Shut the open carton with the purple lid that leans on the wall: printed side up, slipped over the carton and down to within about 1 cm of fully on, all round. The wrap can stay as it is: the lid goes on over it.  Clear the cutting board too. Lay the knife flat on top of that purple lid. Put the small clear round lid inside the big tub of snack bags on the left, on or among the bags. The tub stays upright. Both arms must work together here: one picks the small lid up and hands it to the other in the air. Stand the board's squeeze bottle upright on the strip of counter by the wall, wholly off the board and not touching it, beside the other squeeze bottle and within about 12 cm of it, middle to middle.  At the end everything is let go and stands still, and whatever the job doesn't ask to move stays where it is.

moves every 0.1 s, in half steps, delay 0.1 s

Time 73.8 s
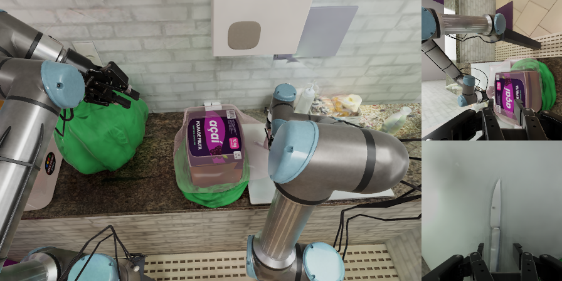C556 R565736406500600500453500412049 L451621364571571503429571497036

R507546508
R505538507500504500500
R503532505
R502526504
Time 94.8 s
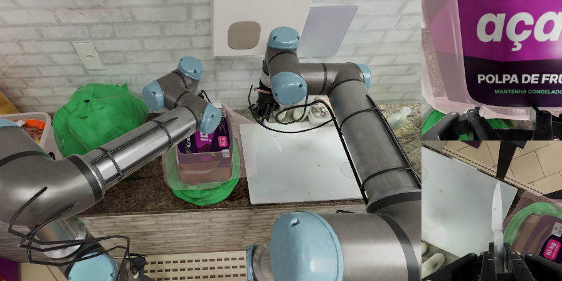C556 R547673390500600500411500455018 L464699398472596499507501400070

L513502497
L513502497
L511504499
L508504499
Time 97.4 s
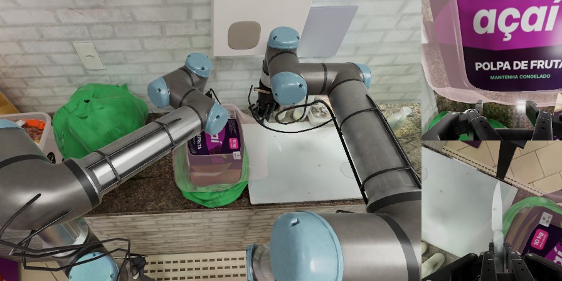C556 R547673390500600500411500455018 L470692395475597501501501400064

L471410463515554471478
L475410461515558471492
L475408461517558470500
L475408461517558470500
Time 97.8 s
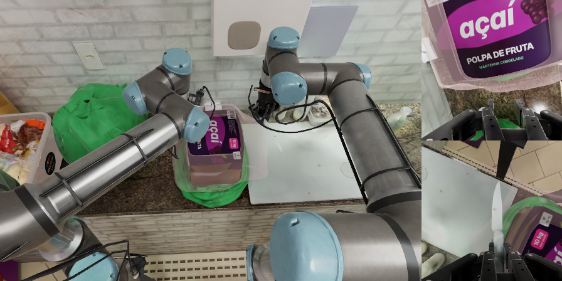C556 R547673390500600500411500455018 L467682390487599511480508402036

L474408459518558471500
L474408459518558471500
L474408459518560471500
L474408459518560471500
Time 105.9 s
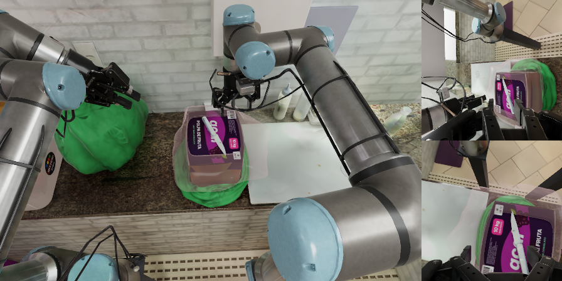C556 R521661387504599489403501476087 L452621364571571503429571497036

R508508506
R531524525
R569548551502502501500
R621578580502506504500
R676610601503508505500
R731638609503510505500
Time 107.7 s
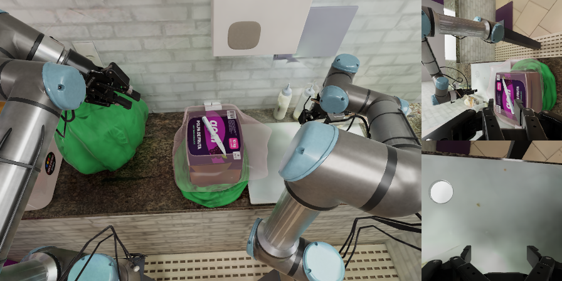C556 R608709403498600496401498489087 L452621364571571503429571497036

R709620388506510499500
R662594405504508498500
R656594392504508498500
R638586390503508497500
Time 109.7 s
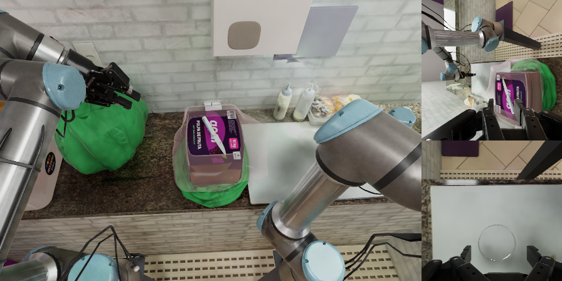C556 R650734376500600500400500495087 L452621364571571503429571497036

R502542501
R502546501
R502548501
R502548501
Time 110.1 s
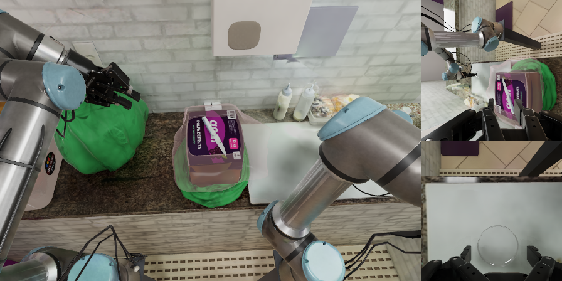C556 R650739376500600500400500495087 L452621364571571503429571497036

R502546501
R502538501
R500530500
R500520500
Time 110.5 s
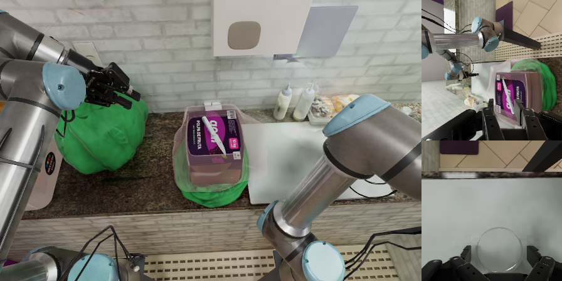C556 R650744376500600500400500495087 L452621364571571503429571497036

R500512500
R500506500
hold
R500500500500500500460
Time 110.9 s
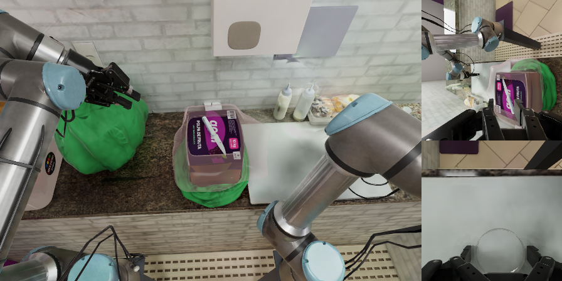C556 R650746376500600500400500495087 L452621364571571503429571497036

R500500500500500500460
R500500500500500500460
hold
R500498500500500500460
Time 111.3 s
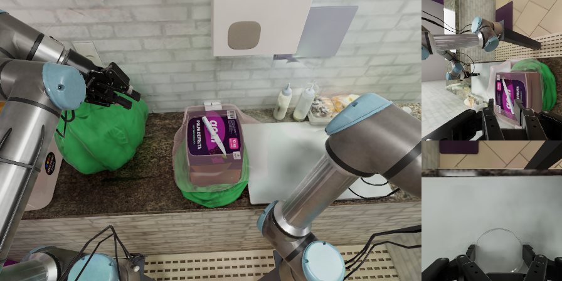C556 R650746376500600500400500495076 L452621364571571503429571497036

R500500500500500500460
R500500500500500500460
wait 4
R500470500
R500440500
R479396506
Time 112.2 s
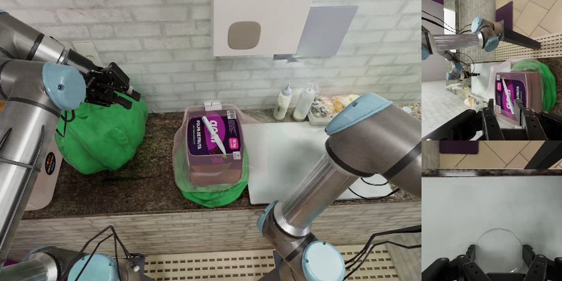C556 R650746376500600500400500495076 L452621364571571503429571497036

R462362513
R441340519
R448370517
R439364518
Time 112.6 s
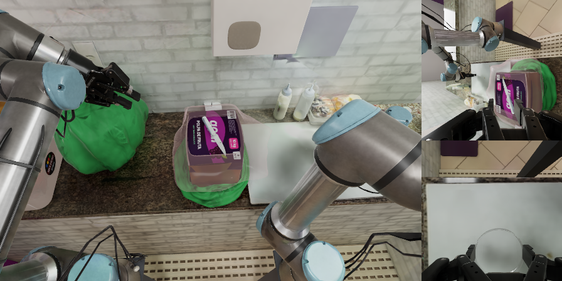C556 R647732377500600499400500496076 L452621364571571503429571497036

R436358518
R427344521
R442374517
R457408512
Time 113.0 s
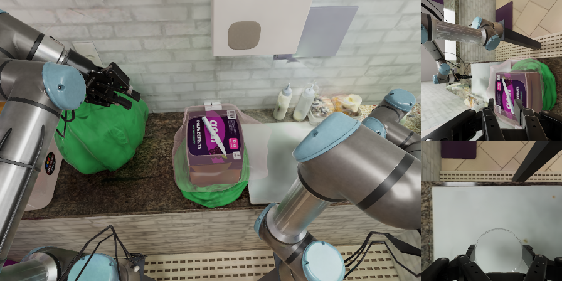C556 R639715379500600499400500496076 L452621364571571503429571497036

R475446505
R487470503
R493484502
R497490503
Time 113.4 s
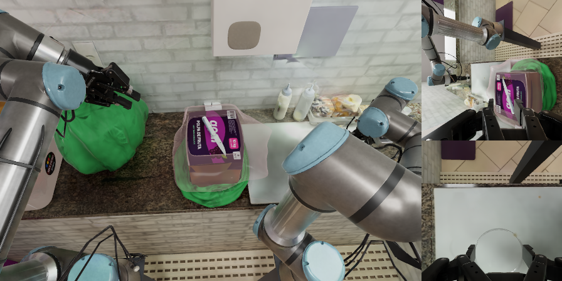C556 R636707380500600499400500496076 L452621364571571503429571497036

R499494502
hold
hold
hold
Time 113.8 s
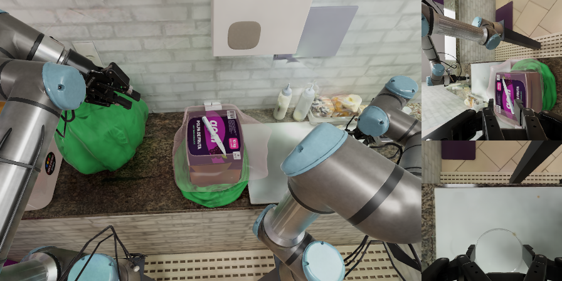C556 R635706381500600500400500495076 L452621364571571503429571497036

hold
R491500508502498501490
R464488532506490502490
R415472567512476507490
R353450605520460511490
R285424635529442515490
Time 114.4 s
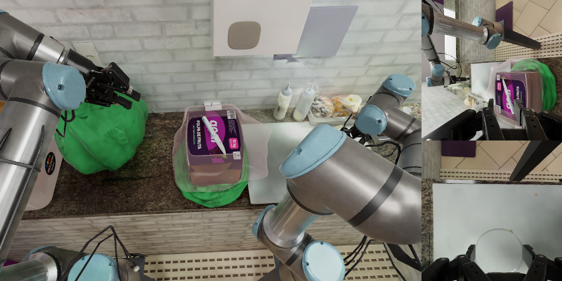C556 R631705384499600502400499491076 L452621364571571503429571497036

R314434612523450513490
R258416618527438517490
R315436582520454514490
R247412586526440519490
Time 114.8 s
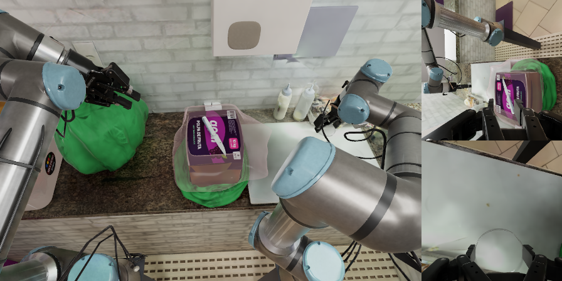C556 R608696399492599511405495469076 L452621364571571503429571497036

R302432561521454515490
R225404558526436521490
R282424537520450516490
R205394521527432524490
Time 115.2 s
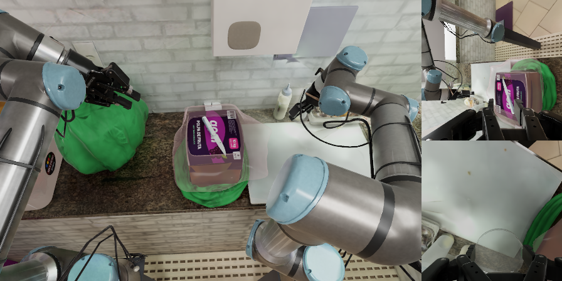C556 R580687408482597518415493449076 L452621364571571503429571497036

R269416509521448519490
R197386484525432526490
R265410479519448521490
R200382445521432528490
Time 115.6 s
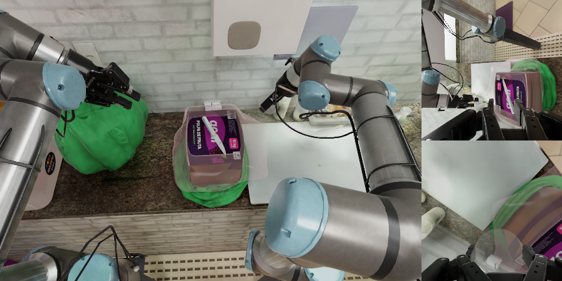C556 R549676410468592521431492428076 L452621364571571503429571497036

R270408448516446521490
R217382408520432529490
R284408420515448523490
R243384379519436528490
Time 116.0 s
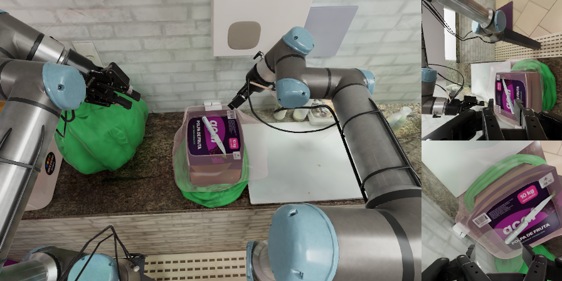C556 R517663404454587518452493413076 L452621364571571503429571497036

R306412402514452521490
R278392364514442527490
R335418392511456519490
R319404361511450524490
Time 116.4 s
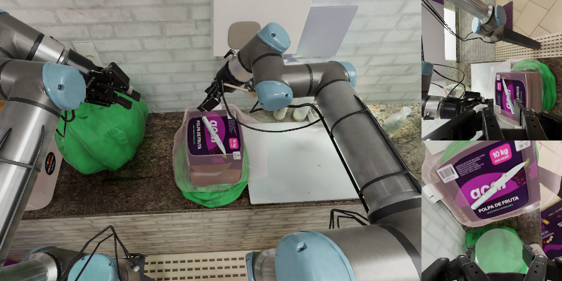C556 R491651391442581512473495404076 L452621364571571503429571497036

R322400345511448524490
R361420372508458519490
R376424374508462519490
R408442400504470514490
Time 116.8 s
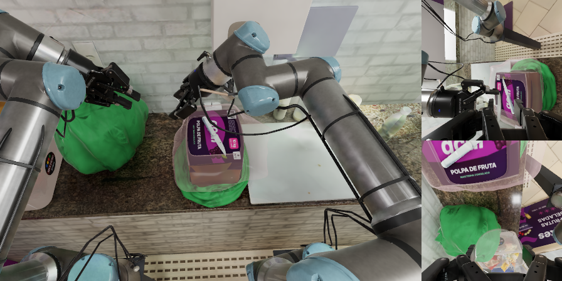C556 R470640375433574503493498400076 L452621364571571503429571497036

R439458430502480510490
R461474456502488507490
R480486476500494503490
R489494488
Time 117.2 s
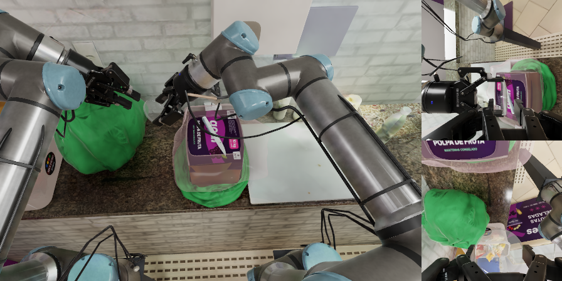C556 R462635365430571497503499400076 L452621364571571503429571497036

R495496493
R497498497
hold
hold
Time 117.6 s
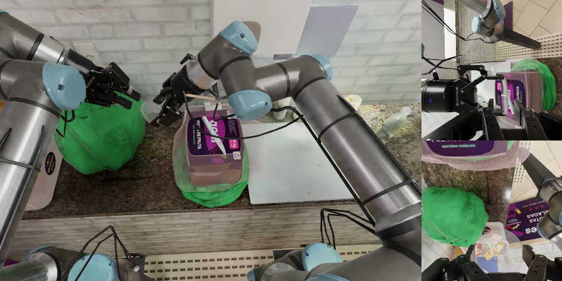C556 R461634364430571497504500400076 L452621364571571503429571497036

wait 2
L506508499
L510514500
L514522501
L517524501
L517524501
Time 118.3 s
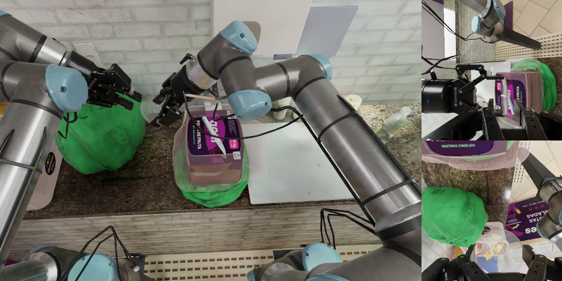C556 R461634364430571497504499400076 L453622364571571503429571497036

L517522501
L514520499
L513518500
L511516499
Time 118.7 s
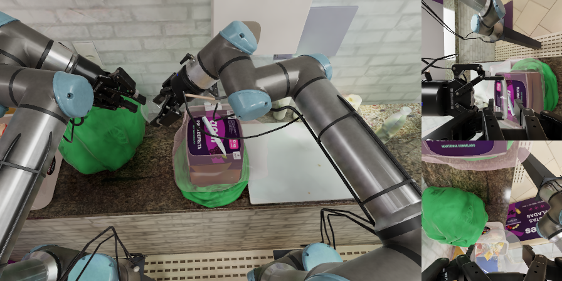C556 R461634364430571497504499400076 L454625364571571503429571497036

L511514499
L511514499
L510512500
L508512499
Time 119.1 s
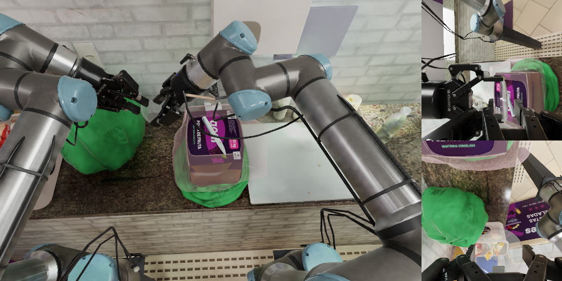C556 R461634364430571497504499400076 L456627364571571503429571497036

L507512501
L507510501
L506508499
L506508499
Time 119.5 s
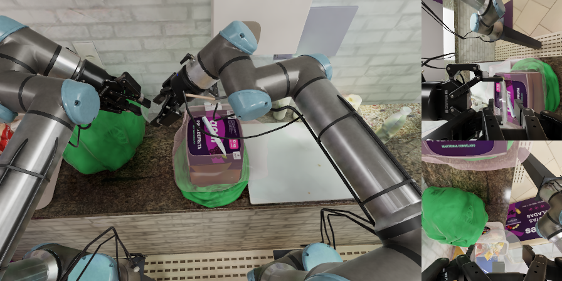C556 R461634364430571497504499400076 L457628364571571503429571497036

L506508499
L506508499
L506506499
L506506499
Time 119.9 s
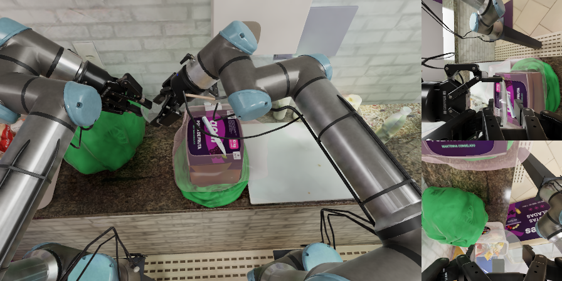C556 R461634364430571497504499400076 L457629364571571503429571497036

L506506499
L506506499
L506506499
L506508499
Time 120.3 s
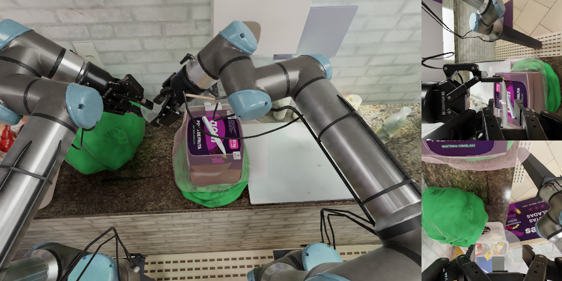C556 R461634364430571497504499400076 L458630364571571503429571497036

L504506498
L503504500500500500464
L501502498500500500464
L501502498500500500464
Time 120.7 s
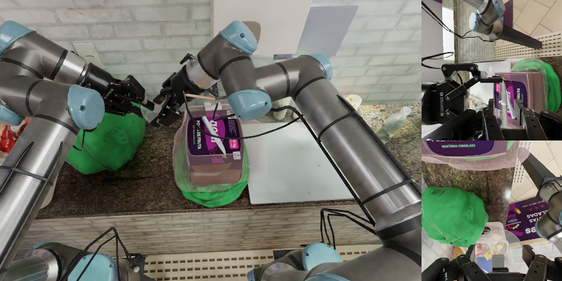C556 R461634364430571497504499400076 L459631364571571503429571497036

hold
L501500498500500500476
L500500500500500500490
L498502499499500502492
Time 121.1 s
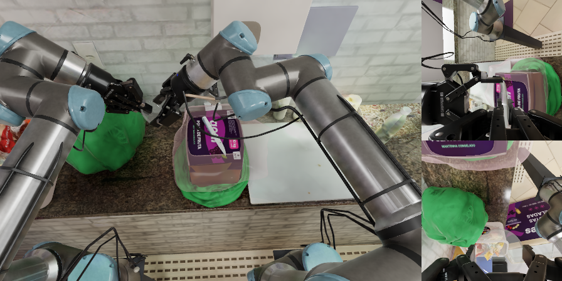C556 R461634364430571497504499400076 L459631364571571503430571497009

L498500499499500502492
L498500499499500502492
hold
hold
hold
